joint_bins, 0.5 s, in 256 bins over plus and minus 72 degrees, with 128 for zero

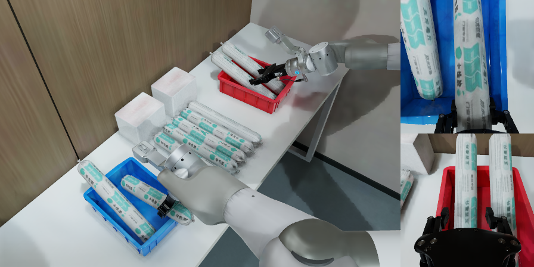R joints 62 33 -74 -51 80 20 -14, 707 -263 102, 79 7 -62, 9 -100 0, 59. L joints -86 34 107 -52 -120 50 19, 603 314 95, 30 -1 -95, -4 -100 0, 41. Camera 243 628 919, 42 -51 -75, -78 -63 -1

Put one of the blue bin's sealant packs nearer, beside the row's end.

128 128 128 128 128 128 128 214 126 151 126 88 132 101 141 0
